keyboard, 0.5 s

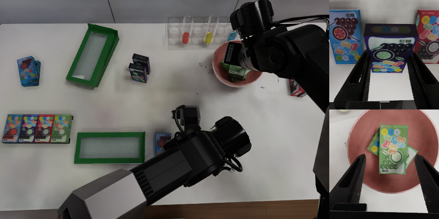R 204 501 307, 11 85 52, 98 0 -22, 61. L 57 567 74, 0 97 24, 100 -1 0, 45. Camera 622, 0 95 31, 100 0 0

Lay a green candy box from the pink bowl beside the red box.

R> d4 f16 w5 e1 x1 L> d2 f11 s1 k1 x4
